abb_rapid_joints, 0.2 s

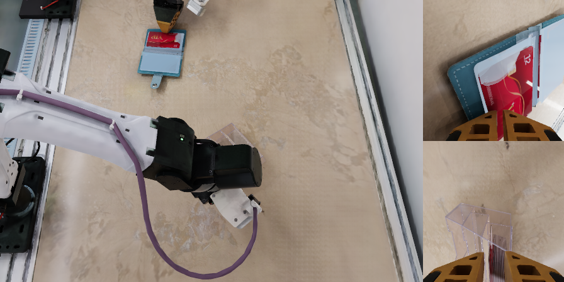R joints -4 107 75 -36 -19 53, 427 -281 84, 37 30 -88, -72 -50 -48, 13. L joints -8 113 64 -48 41 10, 285 155 22, -19 -63 -75, -22 -72 66, 0. Camera 382 -537 753, 2 44 -90, 100 -3 1
T_ROB_R: MoveAbsJ [-4.4,107.5,75.4,-36.2,-19.5,53.3], vmax, fine, tool0;
T_ROB_R: g_MoveTo 13.4;
T_ROB_L: MoveAbsJ [-7.9,113.1,63.7,-47.6,41.0,10.0], vmax, fine, tool0;
T_ROB_L: g_MoveTo 0.0;

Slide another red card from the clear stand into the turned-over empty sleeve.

T_ROB_R: MoveAbsJ [-4.5,107.3,75.3,-34.9,-18.9,53.6], vmax, fine, tool0;
T_ROB_R: g_MoveTo 12.7;
T_ROB_L: MoveAbsJ [-8.0,115.1,62.5,-46.4,34.9,9.6], vmax, fine, tool0;
